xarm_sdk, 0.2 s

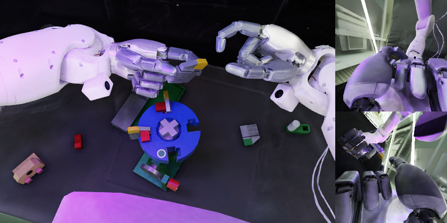R 471 -27 397, -58 81 9, -82 -58 -2, 27, tips -44 -75 199, -40 -108 198, -21 -75 99, -2 -79 92, 15 -87 82. L 438 39 372, -54 -76 37, 49 -64 -59, 45, tips -50 71 199, -50 128 201, -20 75 102, 0 77 96, 19 83 84. Camera 187 3 796, 38 9 -92, 24 -97 0
right.set_servo_cartesian([471.4, -27.3, 396.7, -15.2, 84.8, 110.1])
right.set_gripper_position(241)
right.move_thumb(-44.4, -75.3, 198.8)
right.move_index(-40.3, -108.0, 198.3)
right.move_middle(-21.0, -75.3, 98.9)
right.move_ring(-2.2, -78.8, 92.5)
right.move_little(14.8, -87.0, 81.6)
left.set_servo_cartesian([438.4, 39.2, 372.5, -58.1, 46.0, 168.6])
left.set_gripper_position(398)
left.move_thumb(-50.3, 70.9, 199.4)
left.move_index(-49.9, 127.8, 200.7)
left.move_middle(-19.7, 74.7, 102.0)
left.move_ring(0.4, 76.5, 95.6)
left.move_little(18.7, 83.1, 84.4)

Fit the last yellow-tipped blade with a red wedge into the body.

right.set_servo_cartesian([471.4, -25.0, 395.0, -15.0, 84.7, 110.4])
right.set_gripper_position(259)
right.move_index(-40.2, -107.9, 198.2)
right.move_little(14.7, -87.1, 81.6)
left.set_servo_cartesian([437.5, 37.1, 374.4, -57.5, 45.8, 168.7])
left.set_gripper_position(0)
left.move_thumb(-50.5, 70.5, 199.4)
left.move_index(-49.7, 127.4, 200.7)
left.move_middle(-19.8, 74.8, 101.9)
left.move_ring(0.3, 76.7, 95.5)
